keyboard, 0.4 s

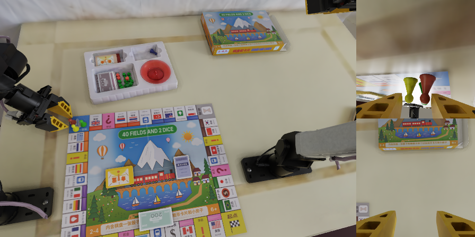R 342 257 418, -6 89 45, 99 -1 16, 37. L -264 525 242, 60 79 -13, 14 5 99, 26. Camera 558, 9 89 45, 100 -10 0

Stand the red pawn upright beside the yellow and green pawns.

R> x1 L> a26 r56 w4 k1
